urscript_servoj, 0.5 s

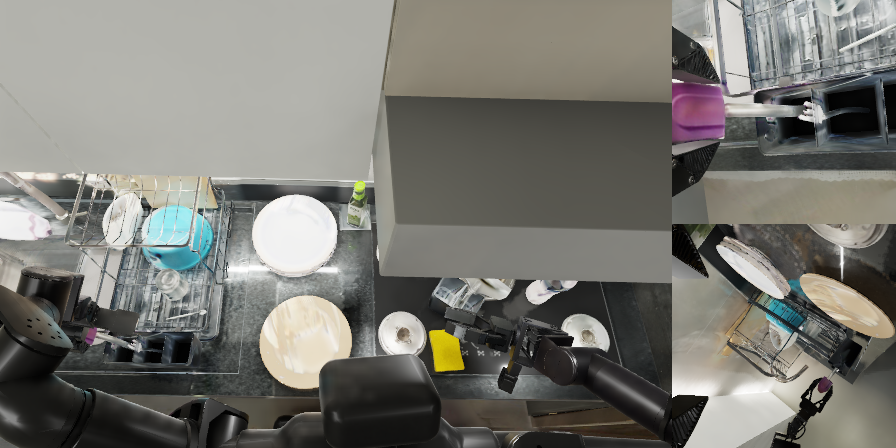R joints -97 -94 141 -113 80 0 -54, 294 -211 215, 31 95 -8, -52 24 82, 98. L joints 13 142 -43 -109 23 -8 -26, 264 621 210, -1 28 -96, -99 14 5, 53. Camera 36 54 1279, 43 -1 -90, -1 -100 1
servoj([-1.6875, -1.6339, 2.4690, -1.9671, 1.4028, -0.0075, -0.9416]) # right
rq_move(13) # right
servoj([0.2222, 2.4765, -0.7530, -1.8997, 0.3962, -0.1314, -0.4609]) # left
rq_move(125) # left

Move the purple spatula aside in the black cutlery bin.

servoj([0.2450, 2.4592, -0.7406, -1.9084, 0.3904, -0.1055, -0.4484]) # left
rq_move(226) # left
